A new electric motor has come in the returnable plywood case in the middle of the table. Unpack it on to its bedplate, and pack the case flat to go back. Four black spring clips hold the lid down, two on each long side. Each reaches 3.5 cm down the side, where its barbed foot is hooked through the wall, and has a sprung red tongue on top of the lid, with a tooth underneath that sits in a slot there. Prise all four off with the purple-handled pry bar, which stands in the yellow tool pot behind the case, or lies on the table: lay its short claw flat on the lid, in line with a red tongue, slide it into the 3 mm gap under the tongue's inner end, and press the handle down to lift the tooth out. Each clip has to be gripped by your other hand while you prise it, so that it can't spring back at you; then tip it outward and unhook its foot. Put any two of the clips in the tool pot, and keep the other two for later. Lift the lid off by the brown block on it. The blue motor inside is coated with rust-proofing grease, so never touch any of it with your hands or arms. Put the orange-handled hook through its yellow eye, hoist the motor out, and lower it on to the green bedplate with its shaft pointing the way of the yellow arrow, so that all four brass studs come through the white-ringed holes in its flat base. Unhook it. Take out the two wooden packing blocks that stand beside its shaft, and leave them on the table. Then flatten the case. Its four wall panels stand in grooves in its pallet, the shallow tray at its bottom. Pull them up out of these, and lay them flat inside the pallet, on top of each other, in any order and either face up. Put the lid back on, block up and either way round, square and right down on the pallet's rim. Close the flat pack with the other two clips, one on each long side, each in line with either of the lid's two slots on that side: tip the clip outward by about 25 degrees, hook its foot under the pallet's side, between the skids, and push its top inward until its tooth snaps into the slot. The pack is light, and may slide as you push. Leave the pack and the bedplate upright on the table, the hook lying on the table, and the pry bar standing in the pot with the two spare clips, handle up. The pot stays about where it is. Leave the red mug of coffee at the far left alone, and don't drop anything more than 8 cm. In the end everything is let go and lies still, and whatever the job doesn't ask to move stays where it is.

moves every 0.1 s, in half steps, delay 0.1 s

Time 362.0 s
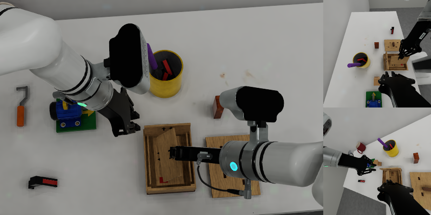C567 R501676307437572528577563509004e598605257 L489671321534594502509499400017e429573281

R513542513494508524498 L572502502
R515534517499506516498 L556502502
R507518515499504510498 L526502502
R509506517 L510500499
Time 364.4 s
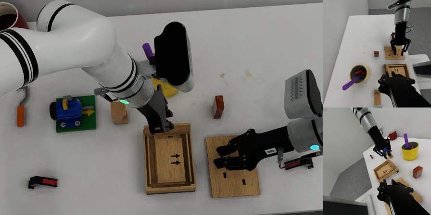C567 R526680306423563490520538590026e597599270 L500672321534594502508499400017e439574283

R556508504560452479500e544490471
R560514503558454475500e545492461
R538530501535474483500
R518540501513492493500
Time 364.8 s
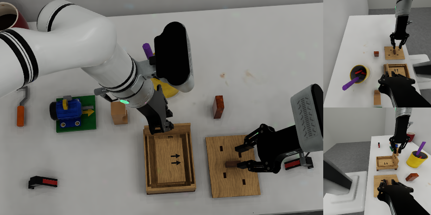C567 R536683307435576495494501600026e603597267 L500672321534594502508499400017e439574283

R504530500
R496508500
R496498502
hold
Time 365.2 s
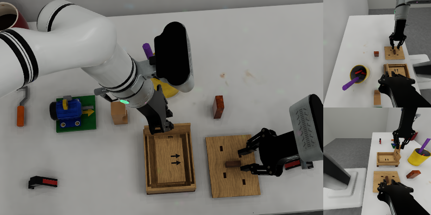C567 R537687306436577495493501600026e602598266 L500672321534594502508499400017e439574283

hold
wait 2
L500514500
L500528500502500502500
L500536498
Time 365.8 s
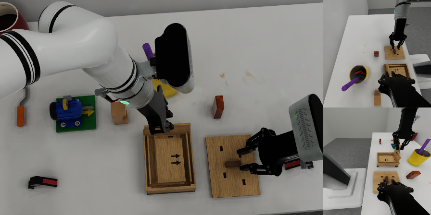C567 R536687306436577495493500600026e602598266 L500674322534594503508500400017e440575283

L502536496
L500524498
L500512498
L500504502500500498483
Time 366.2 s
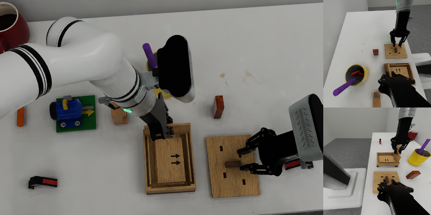C567 R536687307436577495493500600026e602598266 L501679321533594502507500400017e442578282

L500502502500500500483
L498500502500498500492
hold
hold
